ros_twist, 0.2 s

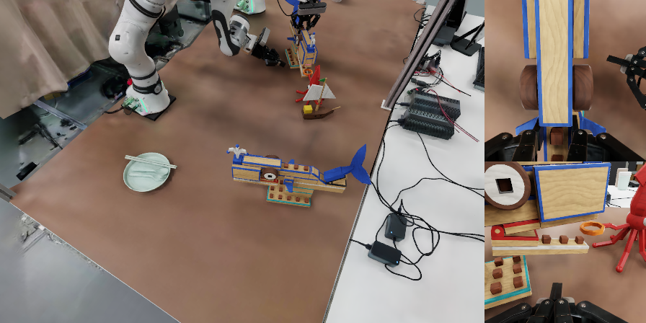R 441 -26 68, 88 22 -42, 25 -97 0, 0. L 483 91 185, 2 0 -100, -83 -56 -1, 32. Camera 838 -1160 901, -28 50 -82, 88 48 -1

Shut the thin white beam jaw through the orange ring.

right_twist: {linear: {x: 0.000, y: 0.000, z: 0.000}, angular: {x: 0.00, y: 0.00, z: 0.00}}
right_gripper: {position: 0.000}
left_twist: {linear: {x: 0.001, y: 0.001, z: -0.013}, angular: {x: 0.00, y: 0.00, z: 0.00}}
left_gripper: {position: 0.000}
